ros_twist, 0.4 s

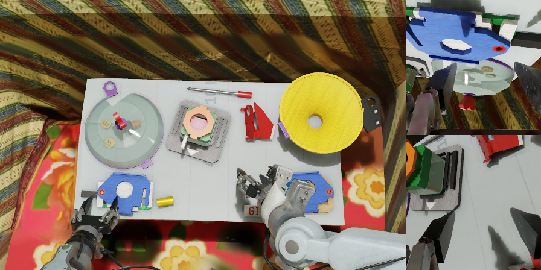R 369 -101 85, 58 29 -76, -11 -90 -42, 62. L 286 251 54, 72 -7 -69, -3 99 -14, 62. Camera 117 -5 1316, 27 2 -96, 7 -100 0

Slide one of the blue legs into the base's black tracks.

right_twist: {linear: {x: 0.000, y: 0.000, z: 0.000}, angular: {x: 0.00, y: 0.00, z: 0.00}}
right_gripper: {position: 0.061}
left_twist: {linear: {x: 0.003, y: 0.015, z: -0.008}, angular: {x: 0.30, y: -0.05, z: -0.07}}
left_gripper: {position: 0.062}
